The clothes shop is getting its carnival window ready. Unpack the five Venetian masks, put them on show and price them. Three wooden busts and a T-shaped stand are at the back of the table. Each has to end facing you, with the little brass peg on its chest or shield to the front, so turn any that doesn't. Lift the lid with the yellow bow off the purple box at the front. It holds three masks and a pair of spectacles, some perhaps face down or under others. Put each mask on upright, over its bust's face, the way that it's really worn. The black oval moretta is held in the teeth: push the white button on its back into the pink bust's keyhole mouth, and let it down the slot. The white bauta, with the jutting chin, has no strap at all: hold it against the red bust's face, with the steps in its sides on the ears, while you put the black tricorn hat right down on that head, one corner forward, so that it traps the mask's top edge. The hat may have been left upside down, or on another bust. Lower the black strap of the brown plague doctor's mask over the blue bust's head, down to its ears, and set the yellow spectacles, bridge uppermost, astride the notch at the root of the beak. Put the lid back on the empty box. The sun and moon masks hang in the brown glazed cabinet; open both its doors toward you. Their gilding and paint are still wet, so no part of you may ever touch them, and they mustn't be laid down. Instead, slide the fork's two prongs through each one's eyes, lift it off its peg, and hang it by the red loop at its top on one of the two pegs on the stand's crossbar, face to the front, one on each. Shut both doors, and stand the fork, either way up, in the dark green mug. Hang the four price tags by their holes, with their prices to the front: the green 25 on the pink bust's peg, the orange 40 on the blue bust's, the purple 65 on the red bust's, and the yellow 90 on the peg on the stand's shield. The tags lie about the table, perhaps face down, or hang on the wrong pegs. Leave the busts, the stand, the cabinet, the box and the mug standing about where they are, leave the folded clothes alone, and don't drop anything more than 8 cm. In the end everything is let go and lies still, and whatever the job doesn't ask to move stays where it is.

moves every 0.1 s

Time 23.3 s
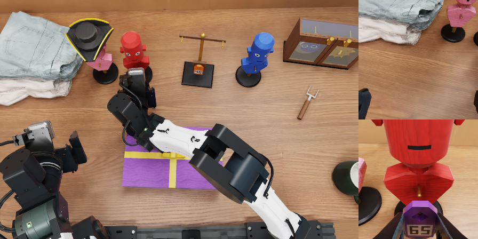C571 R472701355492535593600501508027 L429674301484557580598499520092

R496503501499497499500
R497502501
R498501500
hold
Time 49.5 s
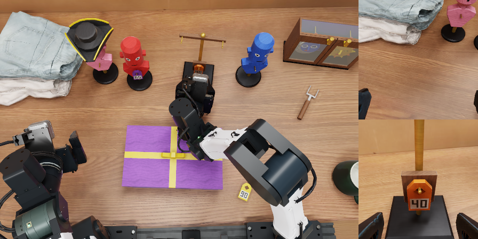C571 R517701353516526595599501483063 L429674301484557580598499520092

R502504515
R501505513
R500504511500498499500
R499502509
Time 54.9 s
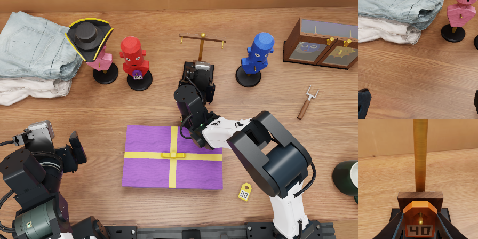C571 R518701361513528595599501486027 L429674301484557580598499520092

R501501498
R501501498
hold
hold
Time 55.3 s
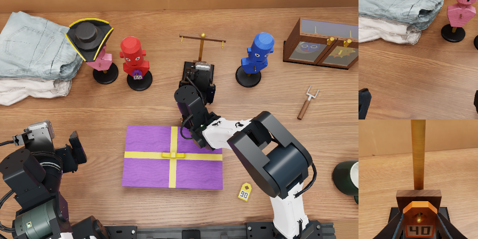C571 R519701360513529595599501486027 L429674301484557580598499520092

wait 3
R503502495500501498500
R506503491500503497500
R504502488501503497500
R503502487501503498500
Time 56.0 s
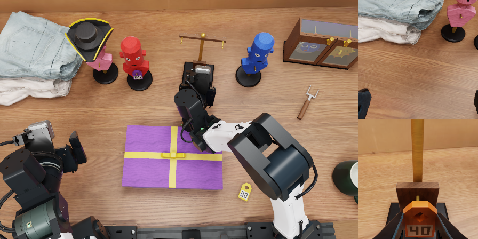C571 R519702358514529595599500486027 L429674301484557580598499520092

R505500483501503498500
R505495481501503499500
R512492484501502500500
R520493490501501500500
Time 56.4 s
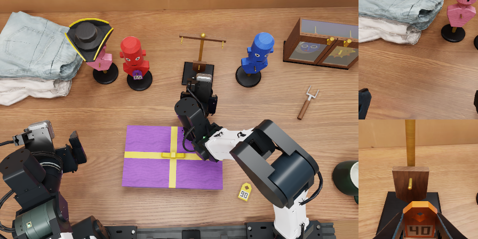C571 R521702351514530594599498486027 L429674301484557580598499520092

R532497493500499500500
R537500496499497500500
R542500497498495499500
R540499497498493499500
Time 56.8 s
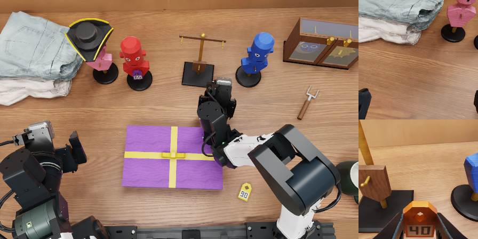C571 R532701349513530594599500486027 L429674301484557580598499520092

R532499498498492499500
R530499499499491499500
R531499498500490499500
R529500498500491499500
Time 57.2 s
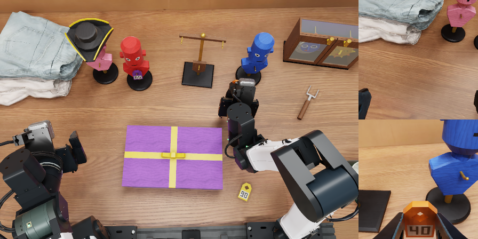C571 R547700347508531595600501491027 L429674301484557580598499520092

R525501498500491498500
R521501499500490498500
R513501500500492498500
R510501504500493498500
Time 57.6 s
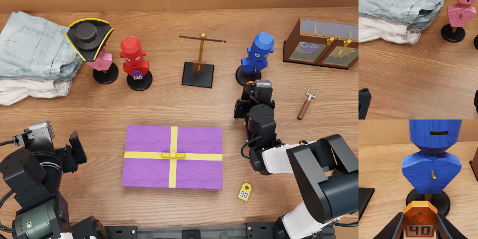C571 R556700346504532595600501496027 L429674301484557580598499520092

R509500508500494498500
R513500509501496498500
R508500507501496498500
R503501510501497498500
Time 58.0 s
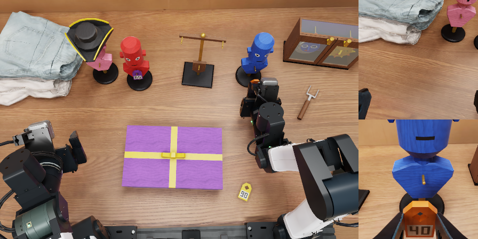C571 R559700347501531595600501498027 L429674301484557580598499520092

R501503511
R502503514
R503502516
R503501518
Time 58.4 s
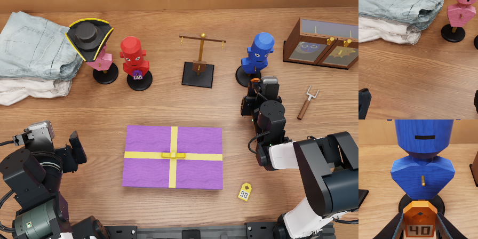C571 R560701349500531595600501499027 L429674301484557580598499521092

R503501518
R503502515500500499500
R502502512
R502503510
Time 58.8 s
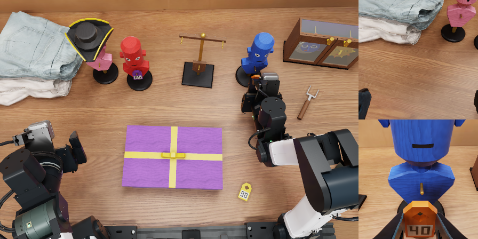C571 R560700351500531595600501499027 L429674301484557580598499521092

R502503509
R502503509
R501503509
R501504506
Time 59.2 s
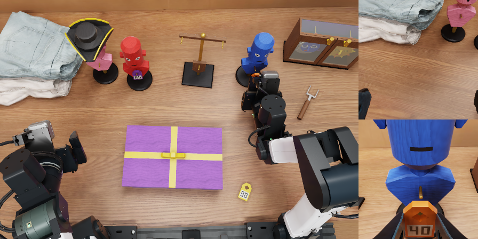C571 R560700353500531595600501499027 L429674301484557580598499521092

R501503503
R501502501
hold
hold
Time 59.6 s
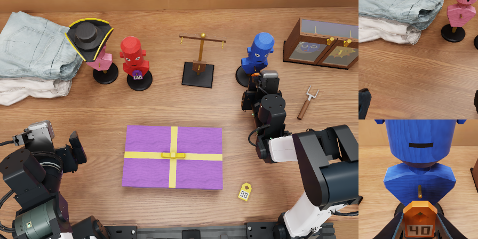C571 R561701353501532595600500499027 L429674301484557580598499521092

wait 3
R500499504
R500499507
R500500508501501500500
R500501505
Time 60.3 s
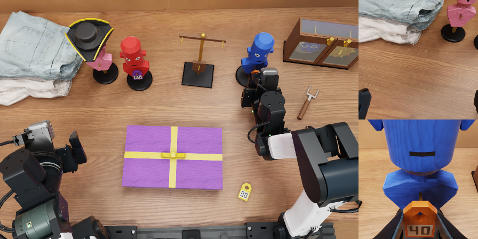C571 R561701355501531595600500499027 L429674301484557580598499521092

R501502501
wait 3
R500499503
R501499506
R501499508
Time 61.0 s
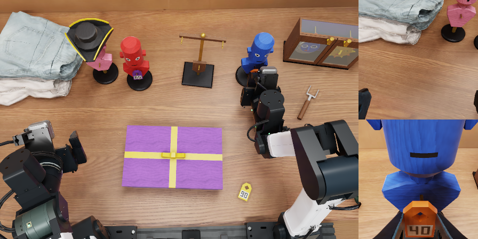C571 R560701357501530595600500499027 L429674301484557580598499521092

R501501508
R501503508500501500500
R500503508
R501501506
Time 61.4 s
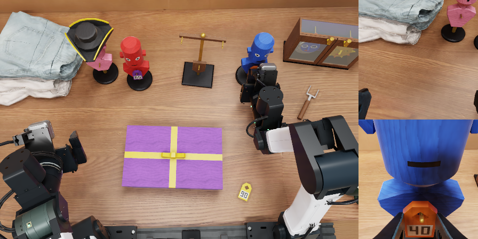C571 R560701359501530595600500499027 L429674301484557580598499521092

R501500503
hold
hold
hold
R501501500500500500515
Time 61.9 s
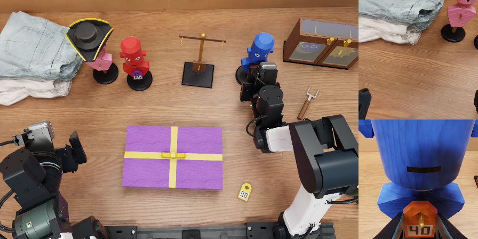C571 R561701360501530596600500499030 L429674301484557580598499521092

R501501500500500500515
R500501500500500500509
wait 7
R495495486
R491492472500498500500
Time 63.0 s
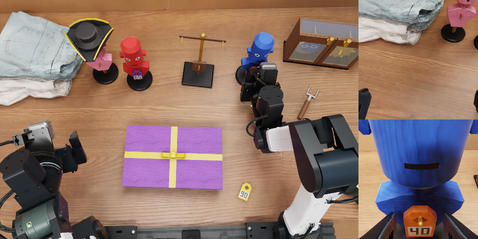C571 R561702360501530595600500499041 L429674301484557580598499521092

R494492473
R496488468500499501521
R499489462499501501521
R499493458493502502510
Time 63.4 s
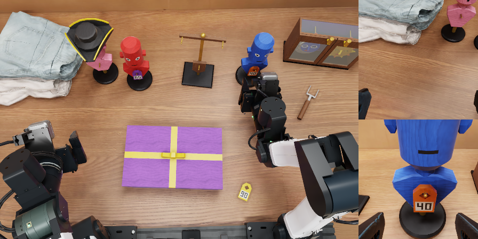C571 R559699349499532595600500501061 L429674301484557580598499521092

R499498462488504503500
R501497465485507505500
R501495465483509507500
R501495464483510508500
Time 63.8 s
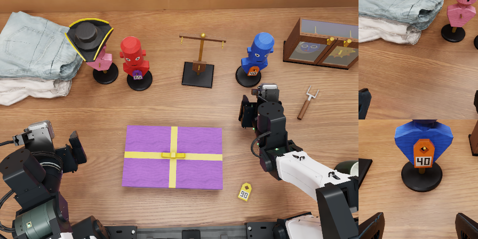C571 R559702335502555583600501497061 L429674301484557580598499521092

R500490467484510509500
R498487469485510509500
R495486469486510509500
R493487469486510509500
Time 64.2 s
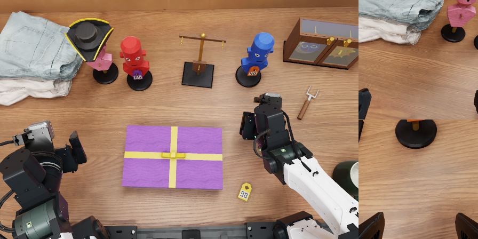C571 R558702322505575566599503489061 L429674301484557580598499521092

R494488469485510509500
R494490469485510509500
R491491468484509510500
R489492466483508510500
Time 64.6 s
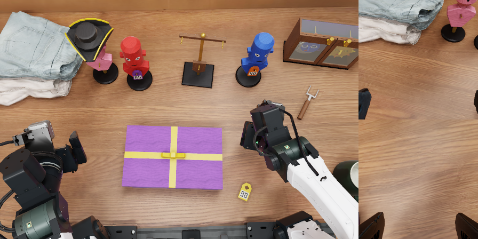C571 R558702309506589545598504479061 L429674301484557580598499521092

R489493466483508510500
R488493465483508510500
R488494464482508510500
R488495463481508510500
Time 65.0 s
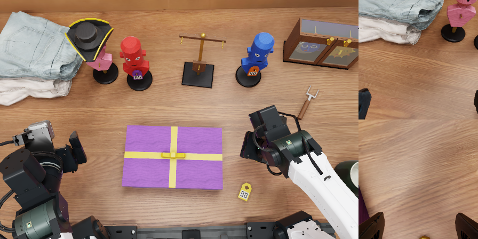C571 R556701296503597523595504471061 L429674301484557580598499521092

R488496463480508509500
R489498462479508509500
R489499462479508509500
R489499461479508509500
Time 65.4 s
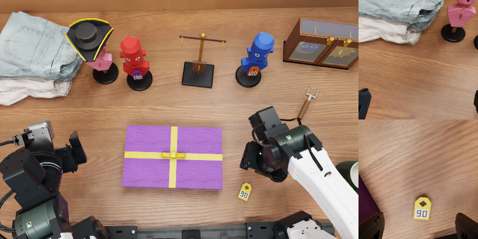C571 R554701284497600499593502463061 L429674301484557580598499521092

R490498461479508508500
R489504467482506507500
R489510474486505506500
R493511480490504504500
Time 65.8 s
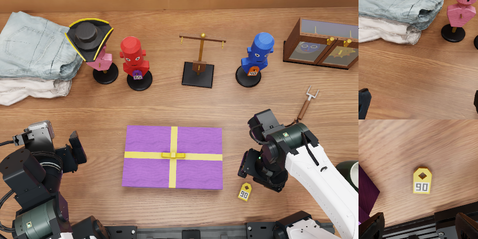C571 R552701277491598484591502459061 L429674301484557580598499521092

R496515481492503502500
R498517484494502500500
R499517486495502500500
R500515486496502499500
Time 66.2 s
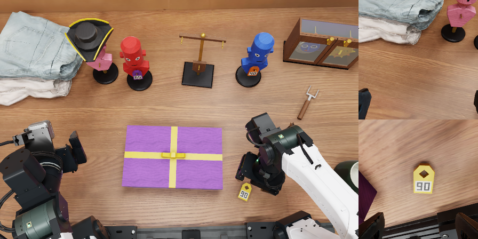C571 R550705274488597480590502457061 L429674301484557580598499521092

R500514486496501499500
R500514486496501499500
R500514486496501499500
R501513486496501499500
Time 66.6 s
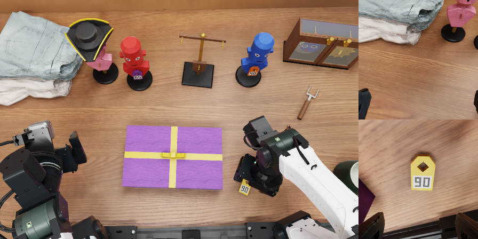C571 R550708274488597480590503457061 L429674301484557580598499521092

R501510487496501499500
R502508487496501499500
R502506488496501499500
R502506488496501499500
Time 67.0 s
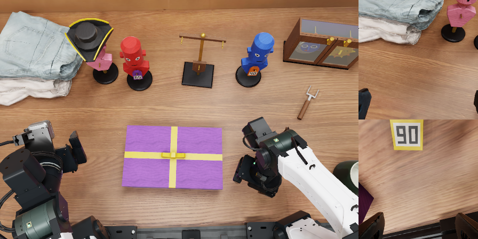C571 R550709274488597480590502457061 L429674301484557580598499521092

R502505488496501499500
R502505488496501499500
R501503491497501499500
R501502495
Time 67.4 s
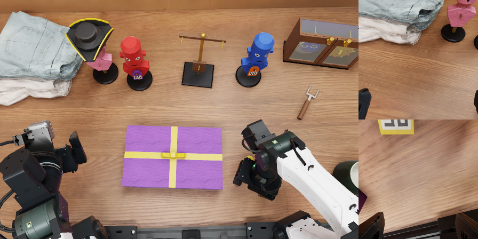C571 R550711271488597477590501456061 L429674301484557580598499521092

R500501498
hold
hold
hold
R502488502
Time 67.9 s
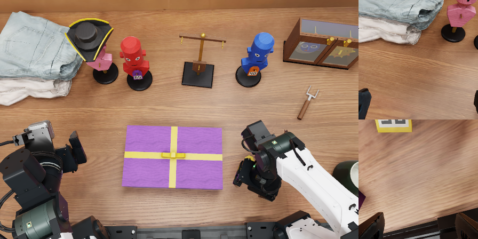C571 R550711271489597477590500456061 L429674301484557580598499521092

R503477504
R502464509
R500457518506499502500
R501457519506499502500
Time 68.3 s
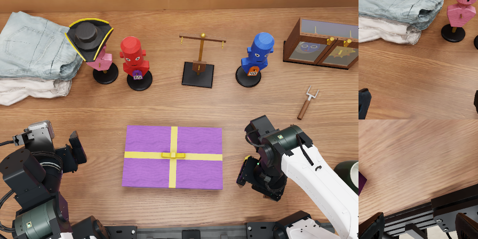C571 R551701270490596473589497455061 L429674301484557580598499521092

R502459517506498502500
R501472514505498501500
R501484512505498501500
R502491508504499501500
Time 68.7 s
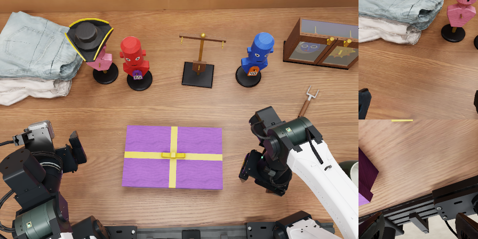C571 R551694272489596475590499456061 L429674301484557580598499521092

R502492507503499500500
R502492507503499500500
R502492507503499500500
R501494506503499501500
